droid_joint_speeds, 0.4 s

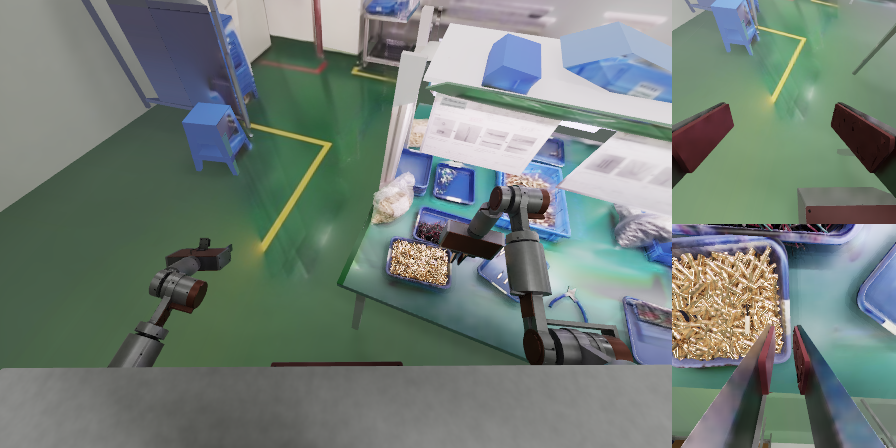R joints 126 -82 -86 -67 4 104 12, 495 -387 89, 0 0 -100, -33 -95 0, 14. L joints -81 -90 104 -100 15 45 -19, 549 405 78, 73 -1 -68, 0 -100 2, 84. Torso joints 192. Base. Camera 62 2 886, 59 0 -81, 0 -100 0

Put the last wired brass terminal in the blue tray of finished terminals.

[0.05, -0.19, -0.09, 0.17, -0.09, -0.14, 0.15, 0.84, 0.00, 0.00, 0.00, 0.00, 0.00, 0.00, 0.00, 0.00, 0.000, 0.000, 0.000, 0.000]
